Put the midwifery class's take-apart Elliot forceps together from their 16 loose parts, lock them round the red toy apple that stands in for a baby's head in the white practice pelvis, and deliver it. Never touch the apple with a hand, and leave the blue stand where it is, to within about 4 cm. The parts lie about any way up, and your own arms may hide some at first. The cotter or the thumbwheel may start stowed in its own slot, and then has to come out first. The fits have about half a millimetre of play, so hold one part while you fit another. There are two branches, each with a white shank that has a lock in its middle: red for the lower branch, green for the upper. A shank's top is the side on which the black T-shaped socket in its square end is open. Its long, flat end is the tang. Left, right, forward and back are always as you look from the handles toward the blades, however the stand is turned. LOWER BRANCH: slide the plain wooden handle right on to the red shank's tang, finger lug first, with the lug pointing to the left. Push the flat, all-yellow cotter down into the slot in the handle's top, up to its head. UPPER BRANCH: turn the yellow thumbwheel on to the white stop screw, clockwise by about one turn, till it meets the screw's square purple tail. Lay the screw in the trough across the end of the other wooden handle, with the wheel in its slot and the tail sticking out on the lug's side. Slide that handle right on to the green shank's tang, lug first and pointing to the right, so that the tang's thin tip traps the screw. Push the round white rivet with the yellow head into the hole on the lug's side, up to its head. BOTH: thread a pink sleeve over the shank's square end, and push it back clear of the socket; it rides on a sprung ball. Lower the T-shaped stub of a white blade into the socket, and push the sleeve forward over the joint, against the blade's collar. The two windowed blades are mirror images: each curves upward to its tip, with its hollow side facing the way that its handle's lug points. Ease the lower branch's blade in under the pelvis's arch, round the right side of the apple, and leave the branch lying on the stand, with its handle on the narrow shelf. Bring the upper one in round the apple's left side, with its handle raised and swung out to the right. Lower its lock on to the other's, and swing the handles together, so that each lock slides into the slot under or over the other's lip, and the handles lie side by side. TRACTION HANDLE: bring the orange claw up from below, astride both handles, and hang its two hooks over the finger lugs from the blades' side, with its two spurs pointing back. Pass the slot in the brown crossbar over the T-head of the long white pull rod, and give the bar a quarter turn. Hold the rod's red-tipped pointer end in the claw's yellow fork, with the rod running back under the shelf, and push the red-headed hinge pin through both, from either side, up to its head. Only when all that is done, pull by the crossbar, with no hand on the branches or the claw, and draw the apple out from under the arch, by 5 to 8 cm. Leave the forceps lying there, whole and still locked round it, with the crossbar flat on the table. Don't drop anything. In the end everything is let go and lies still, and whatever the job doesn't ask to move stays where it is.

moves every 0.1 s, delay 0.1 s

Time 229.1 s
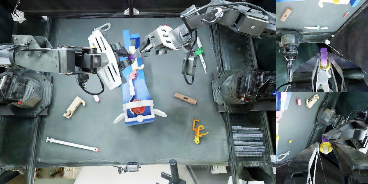C576 R496622307424561478450423460024 L493626308553576538459484590012

R499500500484514495500
R498498498468527491500
R497498499460534489500
R497498500458535489500
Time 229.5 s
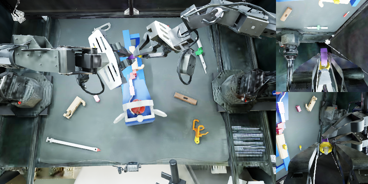C576 R496622307423561479439421494024 L493626308554576538459484590012

R496498500458534489500
R496498501458534489500
R496498501458534489500
R496498503457535489500
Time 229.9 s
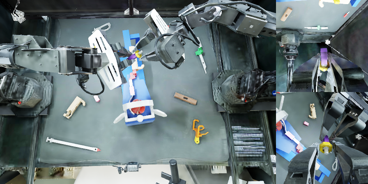C576 R495622307424561479441447561024 L493626308553576538459484590012

R496498503457535489500
R497498504457535489500
R497497504458535490500
R497499504458535489500
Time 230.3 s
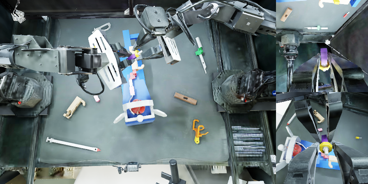C576 R494622308424561479480509598024 L493626308553576538459484590012

R498499504458535490500
R498499505458535490500
R499500504458535490500
R499501504458535490500
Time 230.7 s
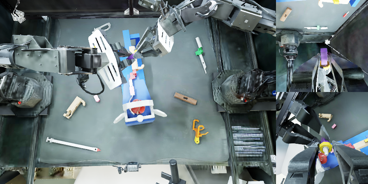C576 R494622309424562479522555581024 L493626308553576538459484590012

R500501504458535490500
R500502503458535490500
R500500503474522494500
R500499503491509498500
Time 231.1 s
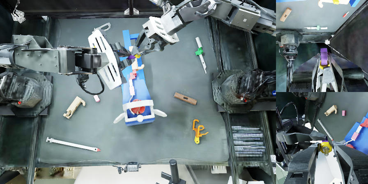C576 R494623310425562478558579521024 L493626308553576538459484590012

R500499503
R500499503
R500499503
R500499503
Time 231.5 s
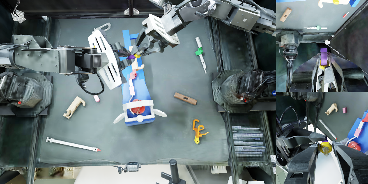C576 R494623310424562478559579519024 L493626308553576538459484590012

R500499503
R499499503
R499498502
R499499502
R500499502
R500499502
R500499502
R500500501
R500500499
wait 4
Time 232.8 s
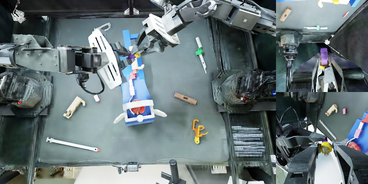C576 R494623310424562479559579519024 L493626308553576538459484590012

R500500499500499500514
R500500499500499500514
R500500499500499500509
hold
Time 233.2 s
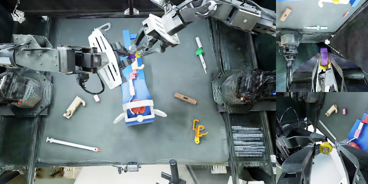C576 R494623310424562479559579519036 L493626308553576538459484590012

hold
hold
hold
hold
hold
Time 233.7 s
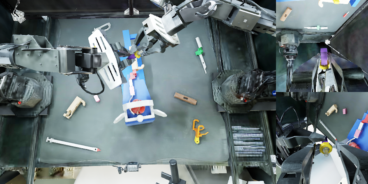C576 R494623310424562479559579520036 L493626308553576538459484590012

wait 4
R506494502
R513489504
R521481506
R525476506 L500500500
